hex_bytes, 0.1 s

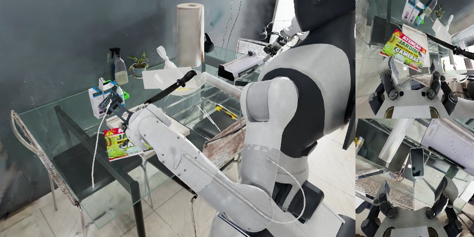R 498 523 1357, -52 83 21, 33 -3 94, 118. L -151 485 694, -32 46 83, 64 -54 54, 87. Camera 727, 0 57 82, 100 0 0

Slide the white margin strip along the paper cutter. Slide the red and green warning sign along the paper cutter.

7E982588082B7227EF1E07B379983F8237B371F6C1
